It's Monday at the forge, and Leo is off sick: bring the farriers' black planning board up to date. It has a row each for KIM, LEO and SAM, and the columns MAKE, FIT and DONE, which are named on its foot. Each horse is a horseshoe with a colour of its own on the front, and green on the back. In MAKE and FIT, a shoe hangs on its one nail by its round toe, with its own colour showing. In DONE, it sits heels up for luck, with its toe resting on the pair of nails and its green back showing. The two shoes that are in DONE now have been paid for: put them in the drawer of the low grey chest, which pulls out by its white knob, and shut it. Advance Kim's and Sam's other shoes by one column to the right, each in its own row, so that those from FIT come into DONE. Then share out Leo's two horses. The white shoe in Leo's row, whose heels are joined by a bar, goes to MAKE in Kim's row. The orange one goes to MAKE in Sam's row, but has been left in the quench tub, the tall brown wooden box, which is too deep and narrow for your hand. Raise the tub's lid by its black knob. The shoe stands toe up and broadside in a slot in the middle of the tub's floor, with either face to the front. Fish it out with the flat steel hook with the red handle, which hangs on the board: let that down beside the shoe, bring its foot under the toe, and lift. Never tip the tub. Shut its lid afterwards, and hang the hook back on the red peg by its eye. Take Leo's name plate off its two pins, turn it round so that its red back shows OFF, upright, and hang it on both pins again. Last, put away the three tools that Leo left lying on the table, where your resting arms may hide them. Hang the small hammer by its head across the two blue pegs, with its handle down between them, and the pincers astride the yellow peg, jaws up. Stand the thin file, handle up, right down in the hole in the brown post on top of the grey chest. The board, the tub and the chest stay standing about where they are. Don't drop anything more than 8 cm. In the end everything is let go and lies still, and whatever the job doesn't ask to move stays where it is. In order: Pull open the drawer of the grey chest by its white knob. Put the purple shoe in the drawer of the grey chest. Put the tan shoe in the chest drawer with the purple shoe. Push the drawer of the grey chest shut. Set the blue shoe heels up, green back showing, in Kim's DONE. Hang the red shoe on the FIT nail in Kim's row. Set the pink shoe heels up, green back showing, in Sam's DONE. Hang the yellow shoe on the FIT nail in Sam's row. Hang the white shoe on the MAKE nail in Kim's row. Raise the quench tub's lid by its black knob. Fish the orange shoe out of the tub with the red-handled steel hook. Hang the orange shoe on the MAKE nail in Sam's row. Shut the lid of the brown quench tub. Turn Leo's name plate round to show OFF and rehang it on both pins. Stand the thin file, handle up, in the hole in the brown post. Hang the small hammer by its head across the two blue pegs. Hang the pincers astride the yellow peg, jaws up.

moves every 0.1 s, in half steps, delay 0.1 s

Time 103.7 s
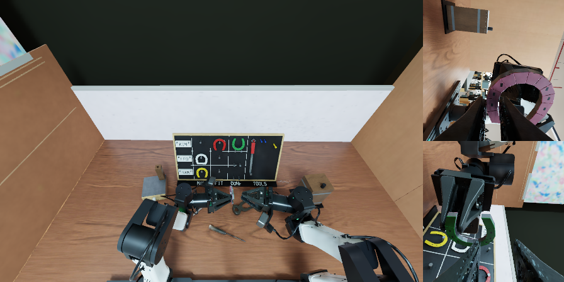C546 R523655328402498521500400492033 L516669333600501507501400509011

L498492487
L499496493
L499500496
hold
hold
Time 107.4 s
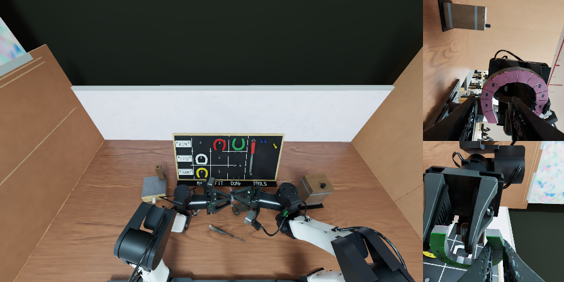C546 R513657331402500521499400495011 L515667331600500506500400507029

R517496497 L442506510501492501500
R532496495501502501490 L428510519506486500500
R528502514484510504490 L454516547520468505509
R519512527465518507490 L485526569528456511509
R506522548448528510490 L499538586538444521515
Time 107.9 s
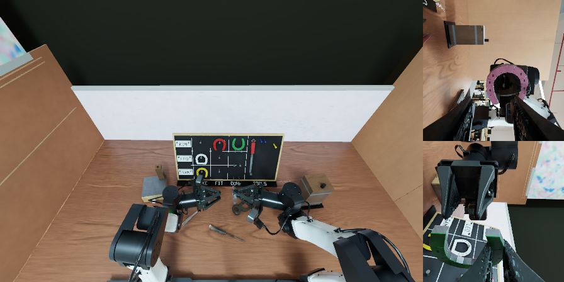C546 R516656333403499524500400498011 L504667336598500519500400498035

R502530566436538513490 L498540599546434528511
R504534582431546516490 L492548602547432538516
R501532588429550520490 L484554602544430543511
R505528589432554523490 L473560596540432553515
R508530589434556525490 L465560589537434559511
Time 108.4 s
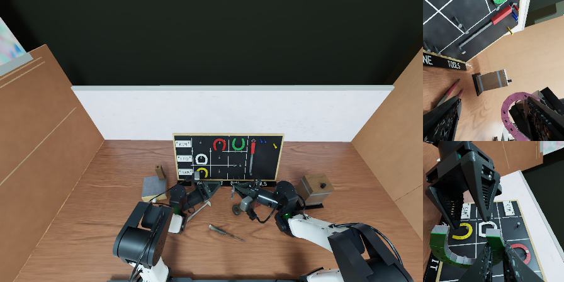C546 R516662344411507545512408536011 L503675352584508554525406475061

R514534586437560527490 L458558580536438566515
R519536583439562530490 L454556573533442572510
R523538579442564533490 L450554563528446578509
R528540575444566534490 L447550557525448580506
R530540569448568536490 L444546546521452582500
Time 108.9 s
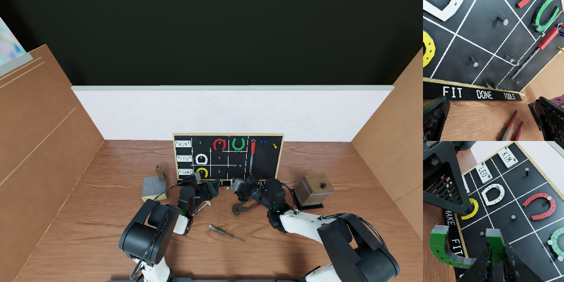C546 R518671357431519570542432560011 L496685362553523581569433474082

R533538563454570539490 L441546537518454585500
R539538558458574540490 L439542530514458583500
R541540552462576541490 L438540526508462583500
R546536545471578541490 L448536536503468571500
R550534541475580543490 L459532547503474559500
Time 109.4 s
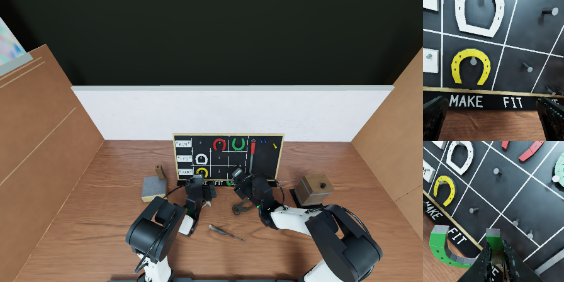C546 R523679365457531585575460553011 L486693366521533592596474488083

R553530532482580541490 L478530551502482538500
R553526526489580540490 L491528544499490521500
R546526531496570533490 L497518531499494510500
R540528539500560528490 L503510517
R530526541503540517490 L500510511
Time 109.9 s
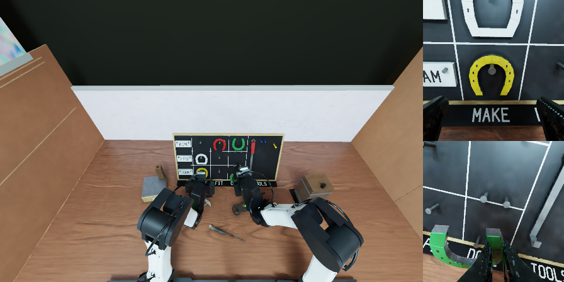C546 R531688371494538592598486512011 L482697374504534594600499496083

R517524537502524510490 L502510510
R510512527503512506490 L502510510
R506500520504506504490 L502510510
R504496513504504501490 L502510510
R506498511 L502510510
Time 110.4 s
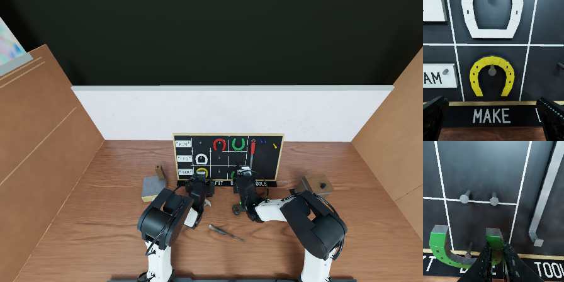C546 R533692375502538593600491501011 L482697374503533594600500496083

R506498511 L500510506
R506498511 L501510501
R506498511 L503506500
R506498511 L503504500
R506498511 L503504500
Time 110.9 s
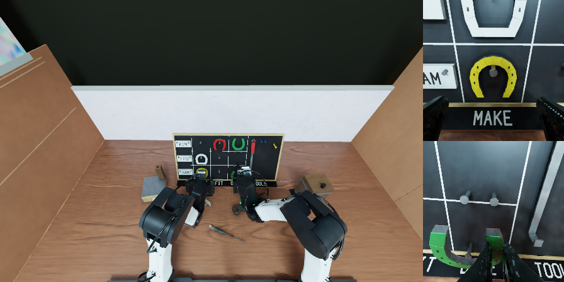C546 R533691375502538593600491501011 L482698375502534594600501497083

R506498511 L503504500
R506498511 L503504500
R506500508 L503502500
R504500504 L503502500
L503504500
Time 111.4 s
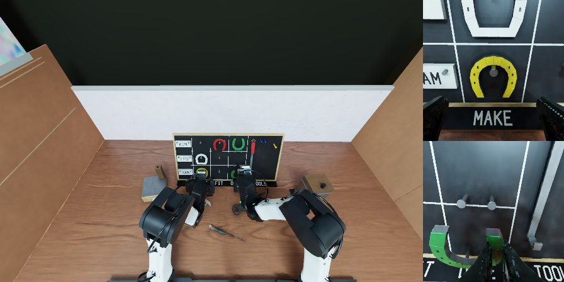C546 R533691376503537593600492500011 L482698375502534594600501497083

L503502500
L503502500
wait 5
R500508514501500499490
R502516527503500497490
R503528534500500494490
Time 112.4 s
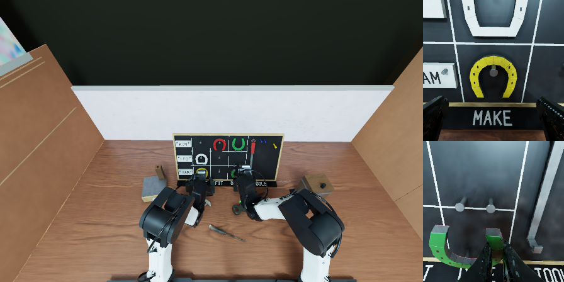C546 R533691378504535593600492499011 L482698375502534594600500498083

R503536534500500492490
R497532520
R496532504
R497522497
R496512496
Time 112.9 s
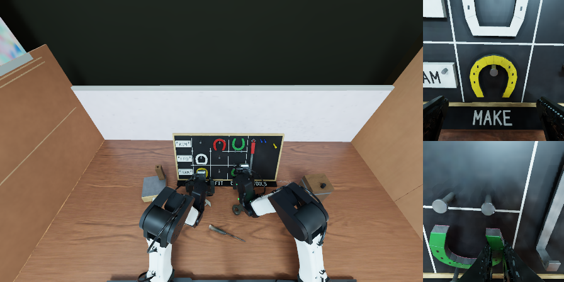C546 R534697383506534594599490497011 L482698375502534594600500498083

R497506494
R499504496
R497504494
R497504494
R499504496
R497504494
R497504494
R497504494
R497504494
R497504494
R497504494
R497504494
R497504494
R499504496
R499504496
R500504497
R499504496
R499504496
R500504497
R500504497
R500504497
R499504496
R499504496
R497506494497498500490
R499508493496496501490
R499508493
R499508493
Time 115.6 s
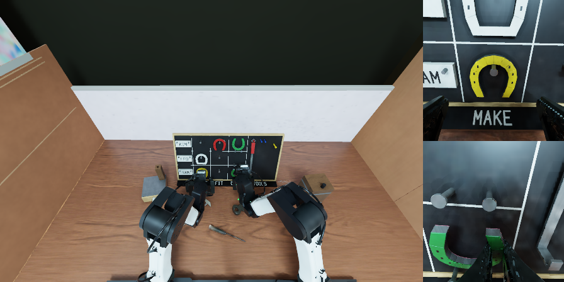C546 R534698383506534594599489498011 L482698375502534594600500498083

R497494497490498504490 L500504511
R497482503485498507490 L503508523
R497478509475500509490 L503512534
R497480511470500510490 L502512541
R497488511473500510490 L498512537
